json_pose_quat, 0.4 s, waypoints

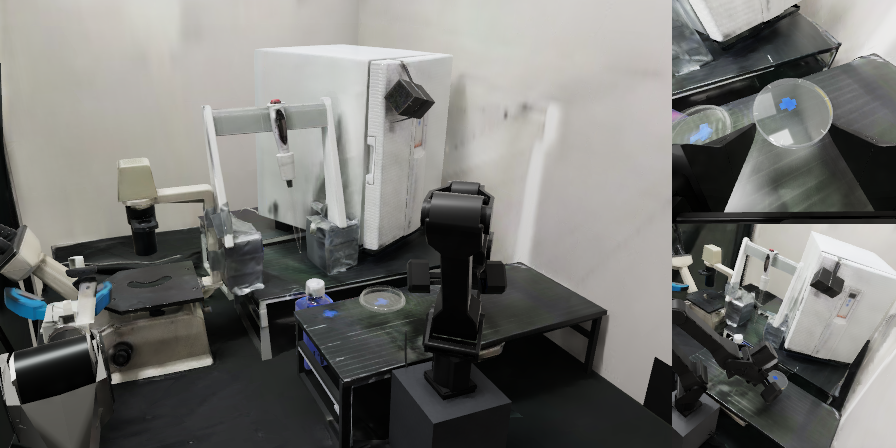R 232 -136 41, 70 -25 -67, -35 -94 -2, 83. Camera -648 445 576, 87 -33 -36, -35 -94 0
{"arm": {"position": [0.232, -0.136, 0.041], "rotation": [0.065, 0.899, -0.166, 0.400], "gripper": 0.083}}

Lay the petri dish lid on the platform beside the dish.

{"arm": {"position": [0.221, -0.168, 0.016], "rotation": [0.084, 0.891, -0.220, 0.388], "gripper": 0.077}}
